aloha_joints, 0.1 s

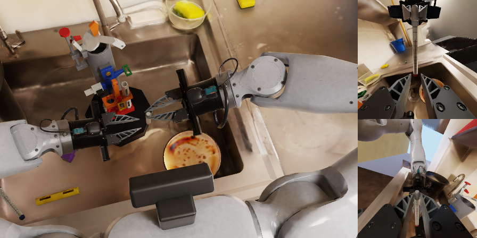R joints 52 -29 -66 -128 71 -25 28, 290 4 410, 3 97 -25, 95 5 32, 11. L joints -38 -39 79 -117 -58 -46 -11, 323 42 301, 12 -96 -24, -95 -4 -31, 20. Camera -71 19 1115, 43 -9 -90, -21 -98 0
[-0.657, -0.674, 1.374, -2.047, -1.015, -0.799, -0.186, 0.24, 0.904, -0.501, -1.158, -2.238, 1.245, -0.441, 0.483, 0.14]

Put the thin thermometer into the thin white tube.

[-0.759, -0.588, 1.427, -2.062, -1.040, -0.778, -0.297, 0.24, 0.904, -0.501, -1.158, -2.238, 1.245, -0.441, 0.483, 0.00]
